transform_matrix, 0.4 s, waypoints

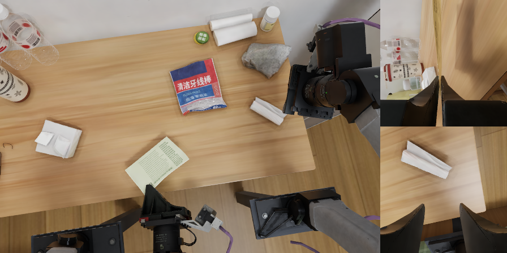R 239 -287 133, 30 -8 -95, -29 -96 -2, 45. L 108 73 80, 94 -9 -32, -33 -21 -92, 3. Camera 111 -19 707, 21 -3 -98, -16 -99 0
right matrix: 0.906 -0.293 0.305 0.239 -0.283 -0.956 -0.078 -0.287 0.314 -0.016 -0.949 0.133; gripper: 0.045
left matrix: -0.012 -0.331 0.943 0.108 -0.973 -0.214 -0.088 0.073 0.231 -0.919 -0.320 0.080; gripper: 0.003

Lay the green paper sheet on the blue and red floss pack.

right matrix: 0.878 -0.421 0.226 0.268 -0.407 -0.907 -0.108 -0.402 0.250 0.003 -0.968 0.146
left matrix: -0.211 -0.309 0.927 0.223 -0.969 -0.056 -0.239 0.007 0.126 -0.949 -0.288 0.099; gripper: 0.000
